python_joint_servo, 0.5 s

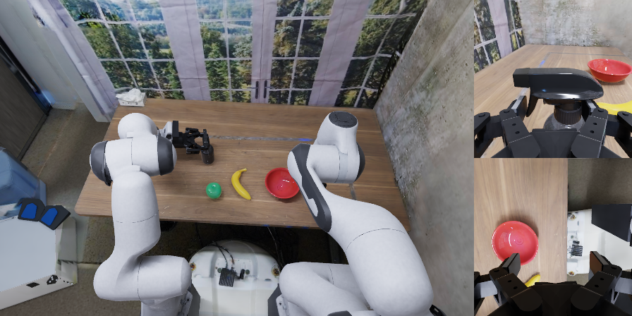R joints -1 -41 0 -152 -1 113 45, 336 -258 317, 3 -2 -100, -100 1 -3, 85. L joints 5 41 10 -104 -84 95 99, 633 158 135, 17 -96 -24, -99 -17 0, 64. Camera -151 2 1151, 57 1 -82, 3 -100 2
right.servo_j([-0.015, -0.722, 0.007, -2.662, -0.018, 1.968, 0.788])
right.gripper.move(0.085)
left.servo_j([0.083, 0.708, 0.177, -1.819, -1.464, 1.652, 1.733])
left.gripper.move(0.064)

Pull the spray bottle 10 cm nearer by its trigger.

left.servo_j([0.083, 0.698, 0.181, -1.821, -1.461, 1.646, 1.726])
left.gripper.move(0.011)
